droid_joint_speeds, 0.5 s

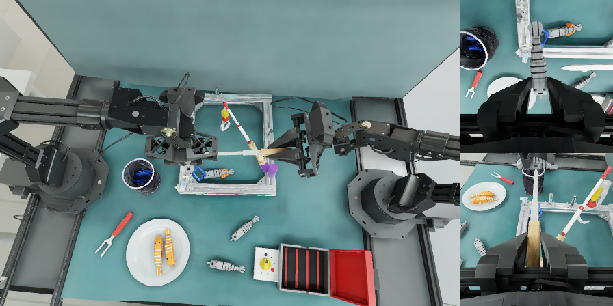R joints -28 -23 55 -82 -34 64, 66 -108 209, -12 90 -41, 99 13 1, 15. L joints 4 3 2 2 84 -91, 25 93 217, 1 0 -100, 7 -100 0, 20. Camera -175 -21 802, 36 2 -93, 7 -100 1

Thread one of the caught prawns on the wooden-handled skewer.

[0.00, 0.00, 0.00, 0.00, 0.00, 0.00, 1.00, 0.02, 0.03, -0.06, -0.02, -0.01, 0.07, 0.95]
